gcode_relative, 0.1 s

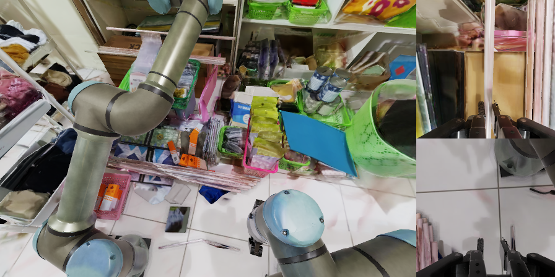R 122 -118 176, 0 0 -100, -99 17 0, 24. L 896 147 329, 32 -4 -95, -94 12 -32, 11. Camera 81 -1 757, 51 6 -86, 8 -100 -2

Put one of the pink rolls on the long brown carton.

T1 G91 G1 X0.0 Y0.0 Z0.0 A0.0 B0.0 C0.0 S23.6
T2 G91 G1 X0.4 Y-0.2 Z0.0 A0.0 B0.0 C0.0 S0.1
